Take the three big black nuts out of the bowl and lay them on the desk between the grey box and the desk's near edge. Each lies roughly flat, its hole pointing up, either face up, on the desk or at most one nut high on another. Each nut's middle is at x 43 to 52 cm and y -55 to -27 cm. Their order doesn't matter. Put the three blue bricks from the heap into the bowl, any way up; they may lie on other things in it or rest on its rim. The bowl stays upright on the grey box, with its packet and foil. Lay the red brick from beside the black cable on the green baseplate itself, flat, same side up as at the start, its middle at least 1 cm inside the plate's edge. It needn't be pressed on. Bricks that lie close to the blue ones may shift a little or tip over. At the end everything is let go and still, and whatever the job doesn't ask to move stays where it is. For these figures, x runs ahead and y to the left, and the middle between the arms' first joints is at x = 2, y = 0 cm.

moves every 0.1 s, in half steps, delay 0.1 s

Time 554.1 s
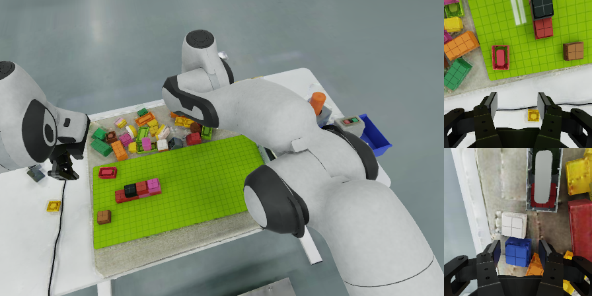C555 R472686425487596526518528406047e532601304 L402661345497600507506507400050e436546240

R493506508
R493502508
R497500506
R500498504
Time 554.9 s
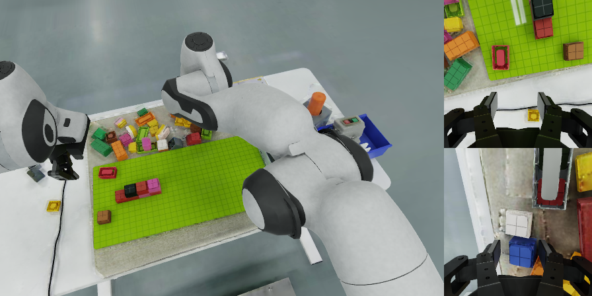C555 R471687426486595528518530406047e531603304 L402661345497600507506507400050e436546240

hold
hold
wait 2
R502500496
R502500496497500499460
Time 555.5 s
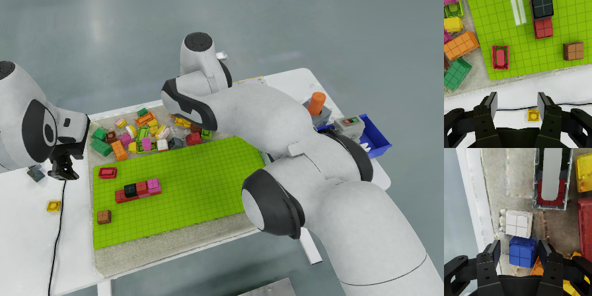C555 R471687426487595528519530407047e531603304 L402661345497600507506507400050e436546240

R501500497498500501460
R502498499498500501460
R500498500500500500468
R500498500500500500468
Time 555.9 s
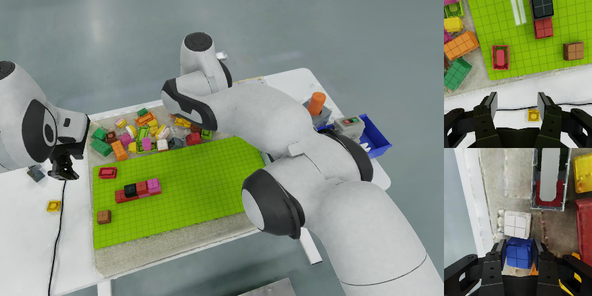C555 R471687426487595528519530406032e531603304 L402661345497600507506507400050e436546240

R500498500500500500468
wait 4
R500486500
R502474499
R504454500
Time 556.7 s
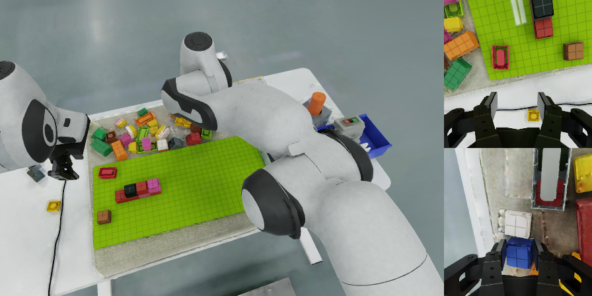C555 R471686426487595528519530406032e531603304 L402661345497600507506507400050e436546240

R504440500
R505438497
R506440494
R508464493
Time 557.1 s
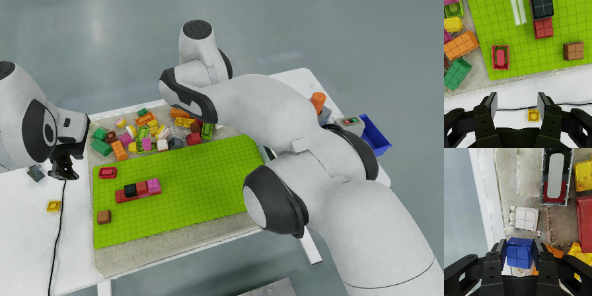C555 R471676427487595528518531407032e532599304 L402661345497600507506507400050e436546240

R507486492
R507502492
R507510492
R507510492
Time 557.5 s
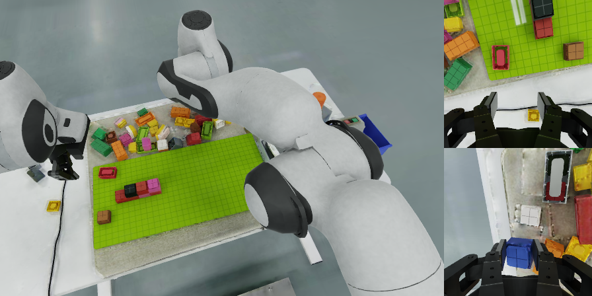C555 R471673427487595528518530407032e532597303 L402661345497600507506507400050e436546240

R505508493
R504504495
hold
hold
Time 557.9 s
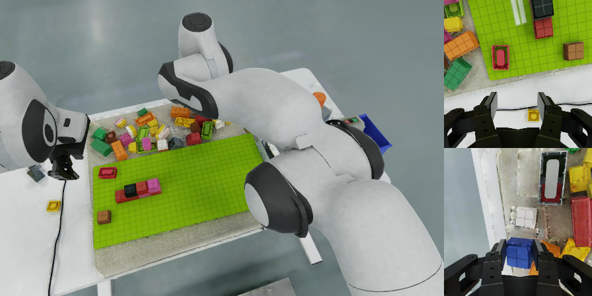C555 R472675426488596527519529406032e532596303 L402661345497600507506507400050e436546240

hold
hold
hold
R496502500
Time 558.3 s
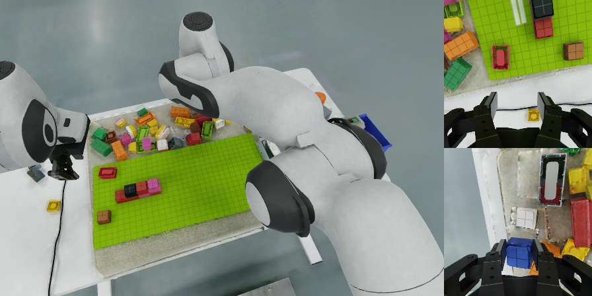C555 R472674426487595528519530406032e532595303 L402661345497600507506507400050e436546240

R496502500
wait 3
R508494491
R523486480
R544474463
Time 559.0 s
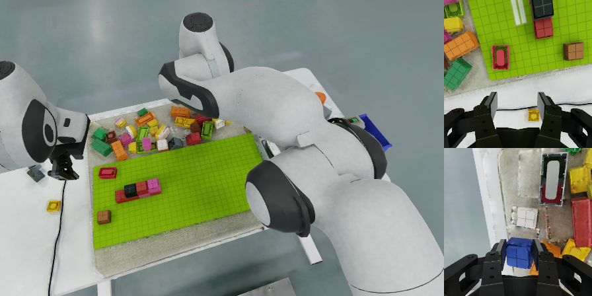C555 R472674426487595528519530407032e533593303 L402661345497600507506507400050e436546240

R561462449
R573454435
R577450425
R579452420
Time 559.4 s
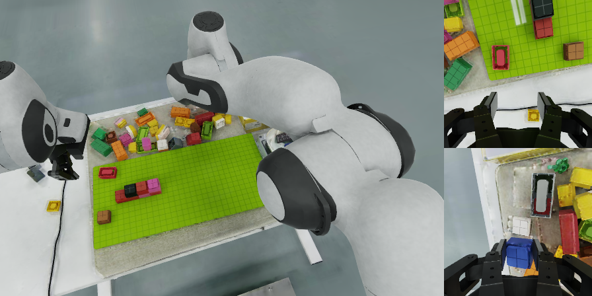C555 R480669421487595529519531407032e537580299 L402661345497600507506507400050e436546240

R579456417494498501490
R579462417
R579466420
R580470422
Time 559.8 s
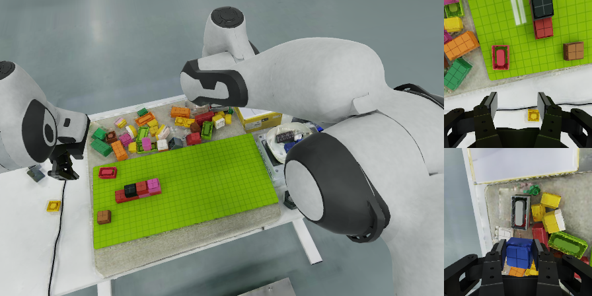C555 R491662412487595528521530407032e543565292 L402661345497600507506507400050e436546240

R579472424
R579476424
R579478424
R580482426
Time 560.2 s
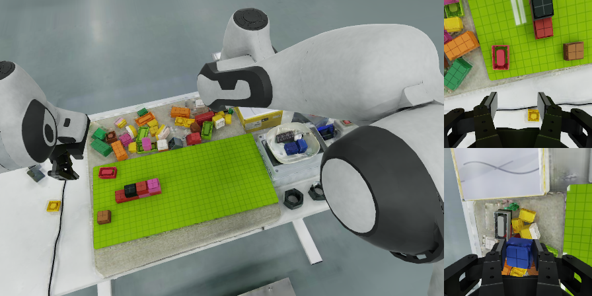C555 R503659403487595527521530407032e549555284 L402661345497600507506507400050e436546240

R580484426499500503490
R580486426
R579488429
R579492429
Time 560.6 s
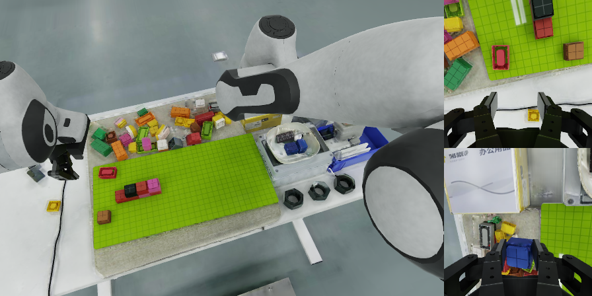C555 R514658393487595527522530407032e554547277 L402661345497600507506507400050e436546240

R579492429
R578494432
R578494432
R577492433
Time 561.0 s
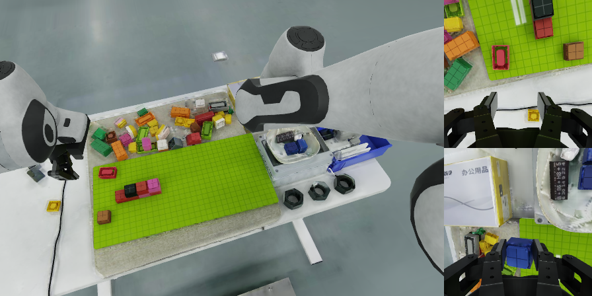C555 R524658385487595527523529407032e558543270 L402661345497600507506507400050e436546240

R576492435
R571496438
R566502443
R554518453500502504490
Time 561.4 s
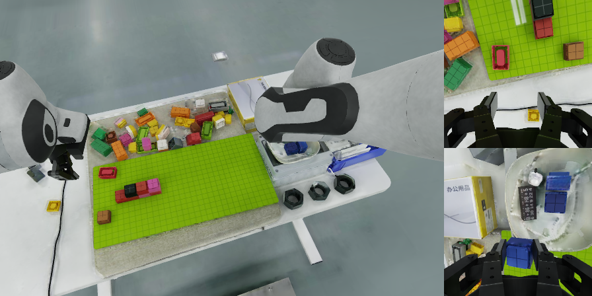C555 R537658375487596527523529407032e561539262 L402661345497600507506507400050e436546240

R544530463
R527526480
R516530491
R506530499
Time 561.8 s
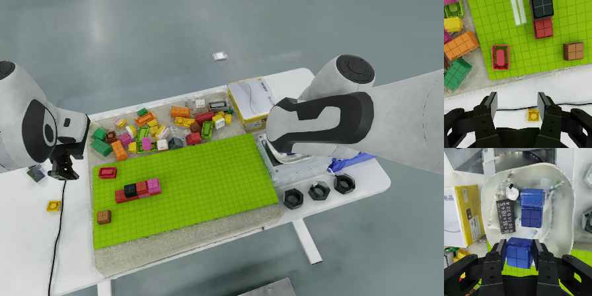C555 R542662369487595527523529407032e562538260 L402661345497600507506507400050e436546240

R503528505
R502532508
R503534512
R502532515
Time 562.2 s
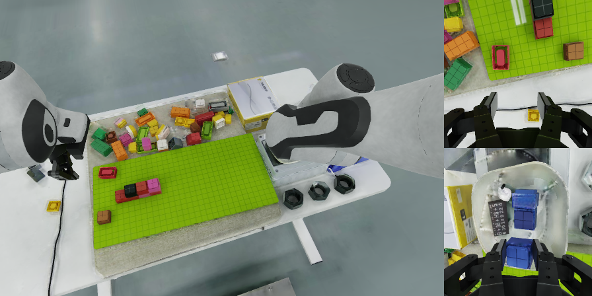C555 R542665368486595527523529407032e562538261 L402661345497600507506507400050e436546240

R502526515
R502526515
R502524515
R502524515
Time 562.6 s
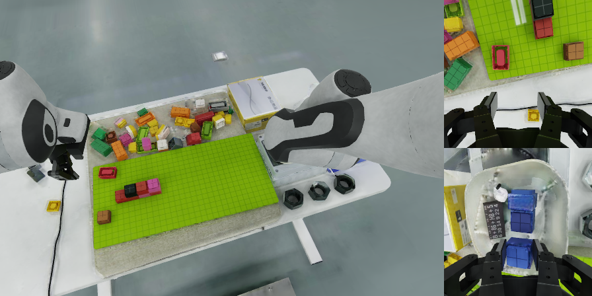C555 R542668368486595527523529407032e562539263 L402661345497600507506507400050e436546240

R502522515
R502522515
R502518515
R503514517
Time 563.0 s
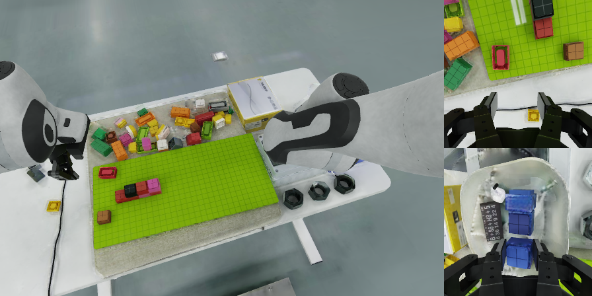C555 R542670368486595527523529407032e562539264 L402661345497600507506507400050e436546240

R503510517
R501508518
R501508518
R500508516
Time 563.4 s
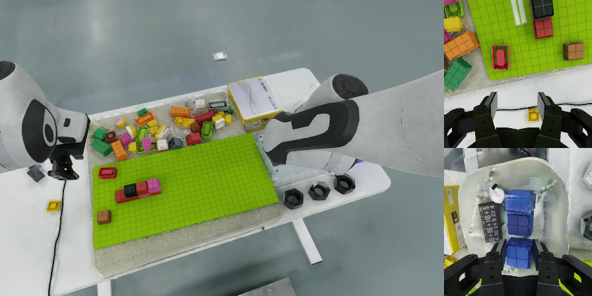C555 R542670368486595527523529407032e562540265 L402661345497600507506507400050e436546240

R500508516
R499506514
R500504512
R500502507
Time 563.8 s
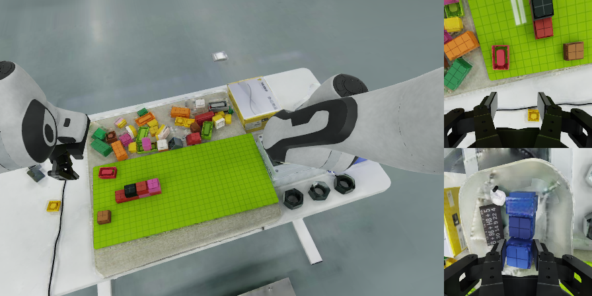C555 R543672370486595527521530407032e562540266 L402661345497600507506507400050e436546240

hold
hold
R498498497
R500496496
